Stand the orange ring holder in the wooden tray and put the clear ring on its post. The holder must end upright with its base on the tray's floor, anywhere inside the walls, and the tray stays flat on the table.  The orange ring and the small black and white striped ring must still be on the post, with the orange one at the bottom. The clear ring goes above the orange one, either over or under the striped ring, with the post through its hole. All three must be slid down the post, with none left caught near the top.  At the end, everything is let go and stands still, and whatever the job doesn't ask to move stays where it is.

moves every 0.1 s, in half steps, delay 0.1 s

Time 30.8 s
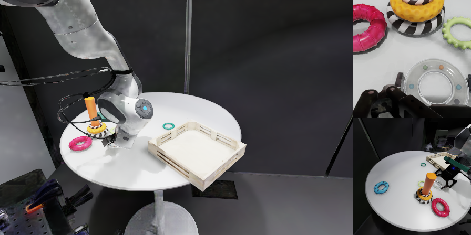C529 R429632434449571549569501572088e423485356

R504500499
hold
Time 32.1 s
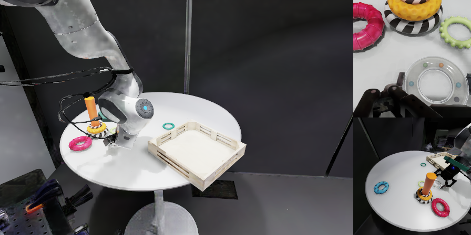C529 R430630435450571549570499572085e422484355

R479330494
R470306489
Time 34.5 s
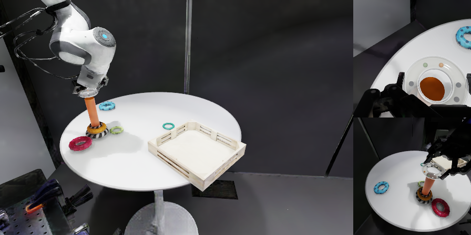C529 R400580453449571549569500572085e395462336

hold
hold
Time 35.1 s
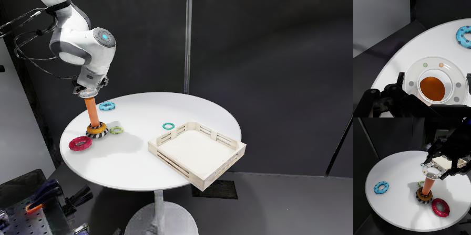C529 R400581453449571549570501572085e395462337

R500526500
R500526500
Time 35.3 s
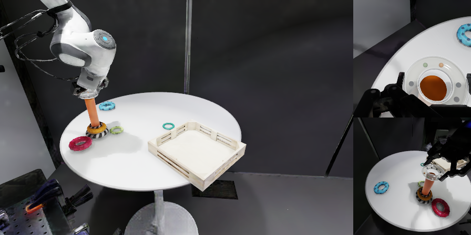C529 R400583453449571549570502571085e396462337

R500524500
R501524503503496497490
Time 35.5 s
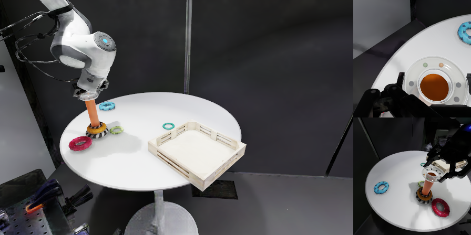C529 R400585452449571548571503571085e396463338

R501526503505496498490
R502530505505496498490
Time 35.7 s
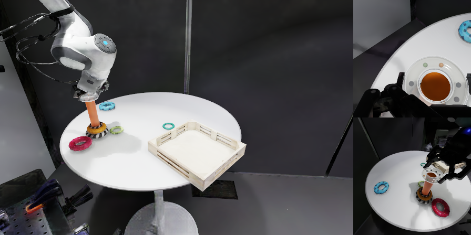C529 R400586452449571548571503571085e396463339

R502540507505496498490
R502550507503496497490
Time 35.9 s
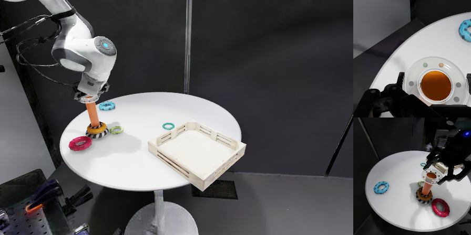C529 R400587452449571549571503571085e397464340

R501564509503494497490
R501574509503494497490
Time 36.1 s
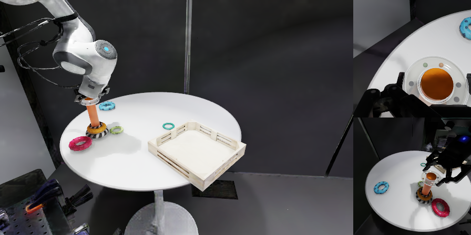C529 R400592453449571548571503571085e399465343

R503580510505496498490
R503584510505496498490
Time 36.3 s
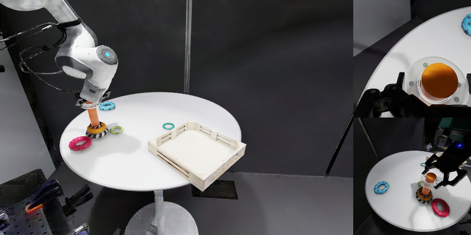C529 R400597453449571548571503571085e400467346

R504584508503496497490
R502582507504496495490
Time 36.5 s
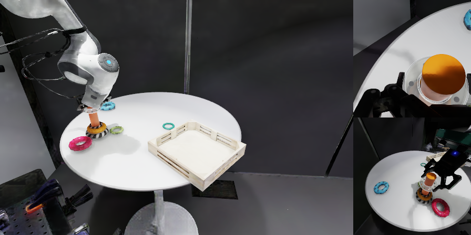C529 R400601453449571549571503571085e402469348

R502576507504496495490
R502570507506494496490
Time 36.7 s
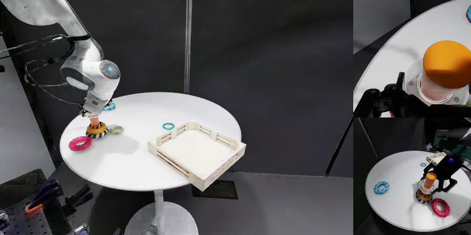C529 R400607453449571548571503570085e404472352

R502558505505494498490
R502548505505496498490
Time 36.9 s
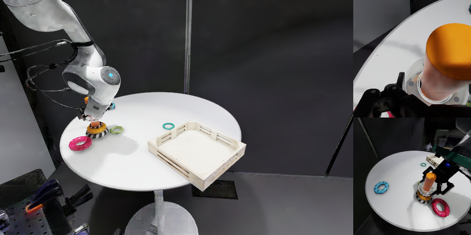C529 R399613453449571548570503571085e406475355

R503536503503496497490
R504526501504496495490
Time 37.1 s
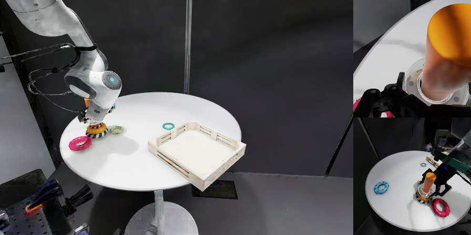C529 R400616453448571548571503571085e407477357

R503516499504496495514
R503510499504496495500
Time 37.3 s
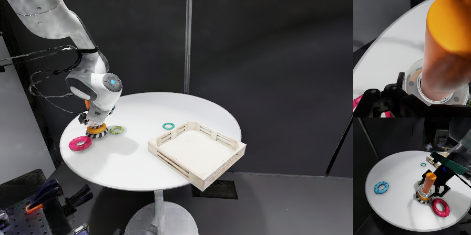C529 R400617453449571548571503571085e407477357

R502490494504496495500
R503474491504496495500
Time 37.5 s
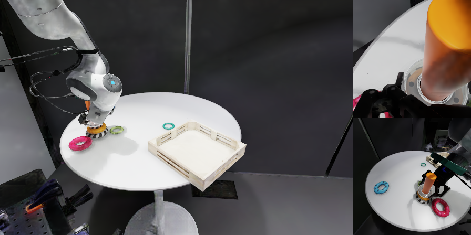C529 R400617453449571548571503571087e408478357

R507452487504496495500
R508432484503496497500
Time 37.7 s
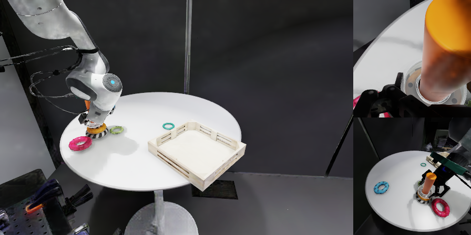C529 R400616454449571549571502571088e407477357

R506420479503496497482
R501414473501494498482
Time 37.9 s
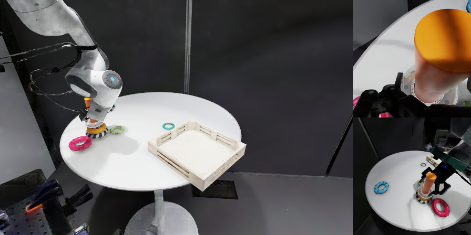C529 R401612455450570550571500570087e406476355

R496426469498494499475
R494440468497492501486
